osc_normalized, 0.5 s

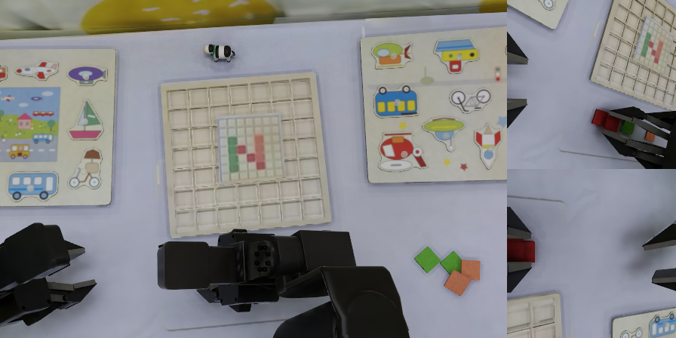R 209 58 41, 0 50 -87, 100 1 0, 24. L 219 220 71, 17 -48 -86, -94 -34 0, 35. Camera 158 5 837, 23 -1 -97, -4 -100 0

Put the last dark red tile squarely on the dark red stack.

[0.007, 0.063, -0.069, 0.001, 0.002, -0.002, 0.68, 0.000, 0.000, 0.000, 0.000, 0.000, 0.000, 0.34]
